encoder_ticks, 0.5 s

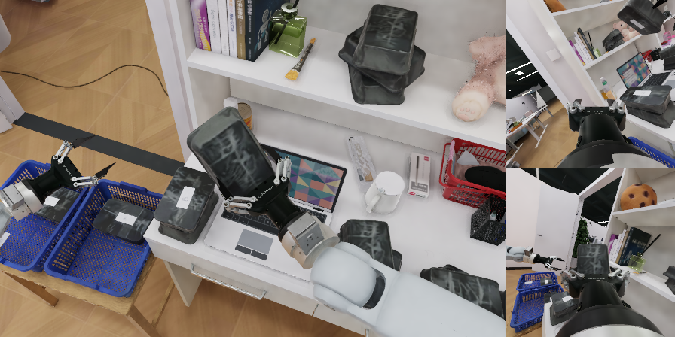R joints 4 45 -59 121 59 -8 23, 507 95 386, 64 76 -8, 75 -61 26, 101. L joints 84 -34 -42 -77 -29 -29 34, 559 464 219, 88 -47 -9, -44 -73 -52, 81. Camera 87 -55 1003, 55 16 -82, 27 -96 0
2094,2557,1379,3422,2724,1961,2313,101,3005,1664,1568,1176,1715,1722,2439,81

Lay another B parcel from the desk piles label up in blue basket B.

2086,2650,1340,3277,2574,2109,2187,60,2939,1625,1591,1187,1639,1709,2503,82
